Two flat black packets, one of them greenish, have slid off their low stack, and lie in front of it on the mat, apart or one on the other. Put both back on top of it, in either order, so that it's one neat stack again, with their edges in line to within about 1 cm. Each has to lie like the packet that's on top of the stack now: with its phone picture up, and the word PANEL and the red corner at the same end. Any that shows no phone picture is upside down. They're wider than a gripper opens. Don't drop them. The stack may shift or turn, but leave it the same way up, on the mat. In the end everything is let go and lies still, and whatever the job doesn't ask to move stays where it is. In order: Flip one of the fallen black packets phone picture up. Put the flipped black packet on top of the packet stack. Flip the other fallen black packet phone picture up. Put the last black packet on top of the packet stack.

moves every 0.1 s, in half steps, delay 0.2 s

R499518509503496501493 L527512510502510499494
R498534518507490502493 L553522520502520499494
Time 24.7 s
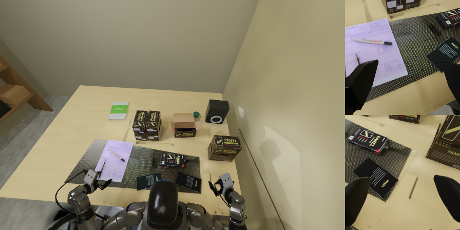C550 R566708311468559575593505536082e573700244 L413708315540558571589495454082e419701254

R498546524509486501500 L574530526502528499500
R495536516506488500500 L556524517499520498500
R495536516506488500493 L556526517499520498493e500498500
R494540519506488500493 L561528519501522497493e499498503
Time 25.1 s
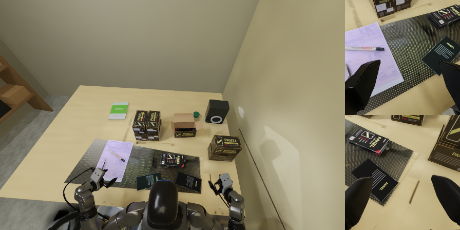C550 R566713313464555575591506540075e572704244 L421712318547557568583497445076e419703255

R494546525509486501500 L576530525503528497500
R495534516506488500500 L558518521504522499500
R497536516506488500493 L559522518502522499493
R496540518506486500494 L564526521501524497493
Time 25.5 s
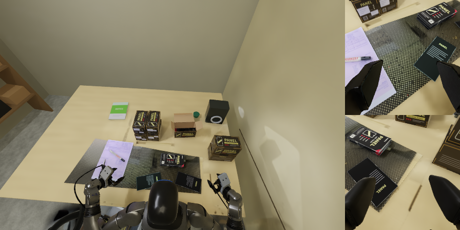C550 R565720317458551575589506546069e571708244 L431716321555556562576496435070e419704256

R496546525509486501500 L578530524503528497500
R495532516506488500500 L556522517501520497500
R495534516506488500493 L556524517500520500493
R494536519509486501493 L564526521502524499493
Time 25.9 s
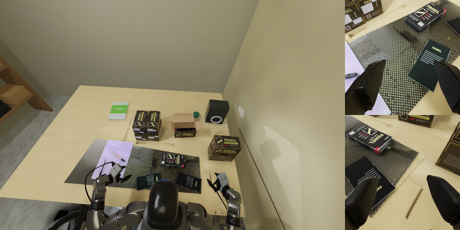C550 R566727320453547574586506551063e571713246 L441721325564554555567497426063e418706260

R493544523511486501500 L576530525502530499500
R492532515508488499500 L556524515501520497500
R492532515506488500493 L553526514499520498493
R491534518509486501493 L561528518499522498493
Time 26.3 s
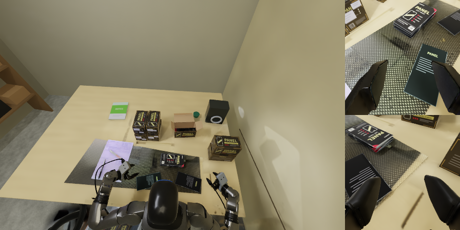C550 R565734323447543573582505556056e570717249 L452725329571554546556499417056e417705266

R491540522511484501500 L573530522502528499500
R492528515506486500500 L551526513499518498500
R487516511497482491491 L551530502494518506491
R482506510490478484491 L561532499492522515491
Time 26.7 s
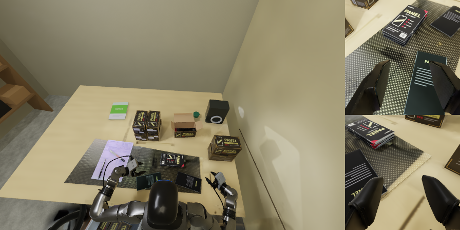C550 R565741326442539572579504562050e570721253 L462729333577552537544500410050e417704274

R483500512492478484495 L561526499493522517495
R483502512491478486490 L559538493490522520491
R481502513490474484490 L563544494489524523491
R483500512490478484495 L555536494492522522495
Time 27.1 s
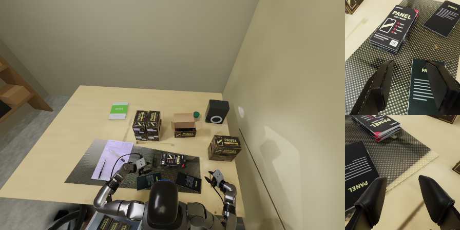C550 R563743328438546563572502570039e572719257 L473732334577557527531502405039e418705284

R484502510489478485491 L552540493491522524490
R482502510488476483491 L558540495492524526491
R485500511491478486495 L553528501495522523495
R484504510489478485490 L549534502496520525491
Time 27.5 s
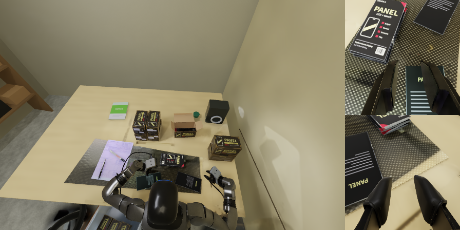C550 R561744330434556551562502578027e575717263 L485737333573567513517501401026e424709296

R482504510488476483491 L556534502496522525491
R486502509490478484495 L552526504496520520495
R493508485484476484494 L542526505492516520494
R499510465479472482494e511456513 L540524506489514518495
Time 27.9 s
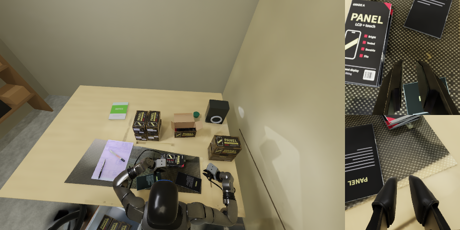C550 R558745332434565537551503586015e577713269 L496742333566575500501499400016e434711307

R499502473487478485500e511458507 L530512507494510513500
R494500475489480491500 L523512507494508513500
R492502475489480493500 L527510506493508511500
R496500474488478489500 L534508506493510511500
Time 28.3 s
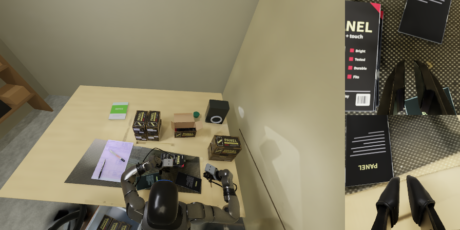C550 R558748327437575521540509591009e578708272 L502747333558581490494492401010e443711314

R497496486495484491500e504470507 L520502508498506507500
R496496489495486491490e503468508 L517500507499506504490
R494494489496488495490 L517498507499506504490
R492496490496488495500 L522496508499508504500
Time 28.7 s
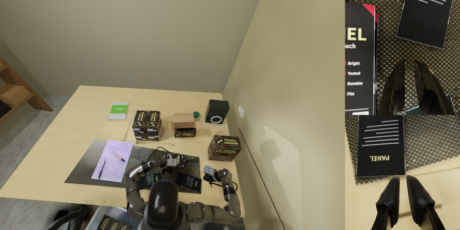C550 R559749322439579509532515594005e579705273 L506749333553583483491486401006e450710317

R494494494499488496500 L517494507501506504500
R496494493497490497500 L515494506501506504500
R498494494498490494500e501474508 L515494506
R499494496498490494500e501470510 L515494508503506501500
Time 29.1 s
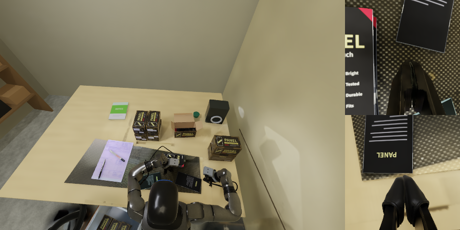C550 R558750320441580502528518594000e579702274 L509751333550584479488482402000e453710318

R495494497499492496500 L515494508501506502500
R493494498 L513490506
R496492501 L508490506
R496490506 L506488506
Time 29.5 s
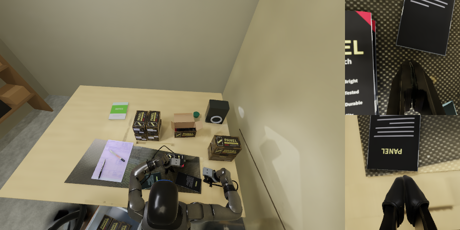C550 R558751318443582497525520595000e579699275 L510751333548584476487480403000e456710318

R496490508504496501500 L506488506506502500500
R496490508504496501500 L506488506506502500500
R496490508 L508486504506504500500
R497492505 L505490503
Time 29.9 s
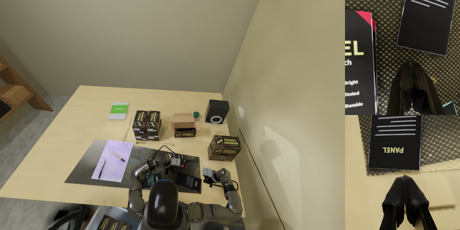C550 R558751318443582496524521595000e579699275 L511751333548584476487480403000e457710319

R499494504 L503494501
R499496503
hold
hold
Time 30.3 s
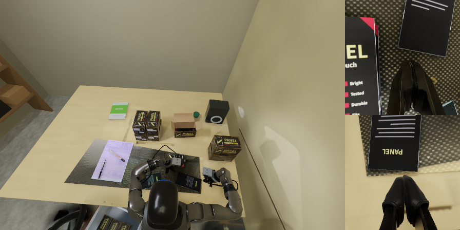C550 R558750318443582497523520595000e579699275 L511750333548585477485482403000e457709319

hold
R503516501 L506516498
R504528501 L509528495
R508538499 L509534497
R509530497 L504526499
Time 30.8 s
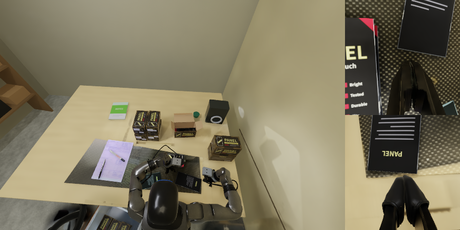C550 R557750319442582497522519596000e579699275 L512751333547585477484482403000e457709319

R503524497 L503522501
R501522497e499500504 L500522500
R499522498e500500506 L498522501
R499516498 L498516501
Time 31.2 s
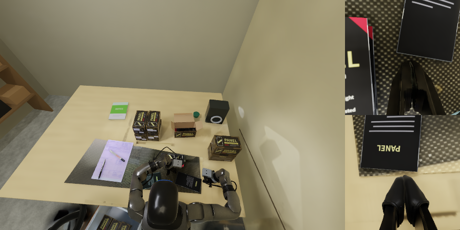C550 R558755319443582497522519596000e579702276 L513755332547585477484482403000e459712318

R499516496 L500512500
R499514498 L500514500
R501514497 L498512501
R501514497 L498514501
